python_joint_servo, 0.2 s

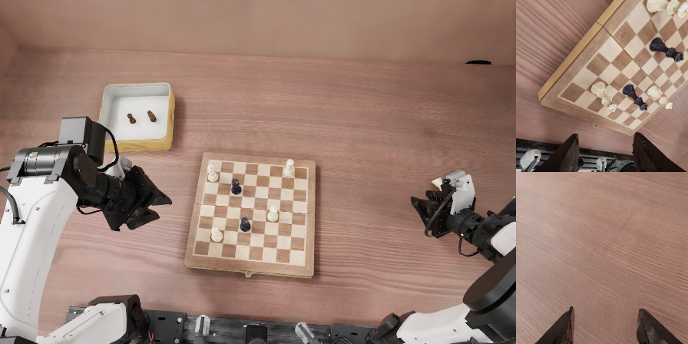R joints -43 98 43 -16 -53 -60, 313 -358 59, 68 45 -58, 47 -88 -12, 35. L joints 6 71 59 -74 29 -36, 213 199 171, 13 -46 -88, 66 -62 43, 36. Camera 2 -6 809, 42 3 -90, 7 -100 0
right.servo_j([-0.747, 1.708, 0.742, -0.277, -0.931, -1.039])
right.gripper.move(0.035)
left.servo_j([0.110, 1.231, 1.032, -1.297, 0.500, -0.633])
left.gripper.move(0.036)

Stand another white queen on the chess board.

right.servo_j([-0.881, 1.821, 0.900, -0.393, -0.964, -1.244])
right.gripper.move(0.036)
